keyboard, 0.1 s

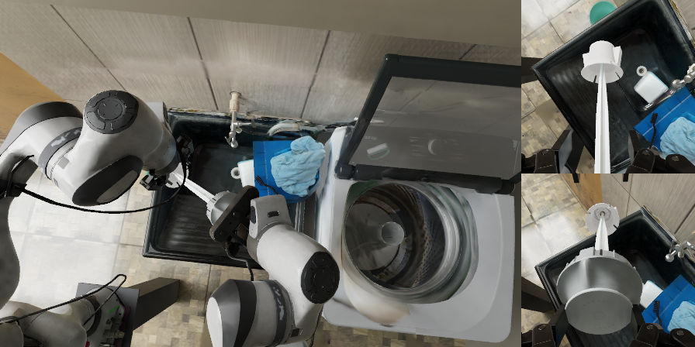R -62 774 67, -42 84 33, 62 0 79, 63. L -201 756 175, 0 100 0, 62 0 79, 59. Camera 1749, 0 98 22, 100 0 0

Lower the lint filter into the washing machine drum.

R> d10 r4 w5 x40
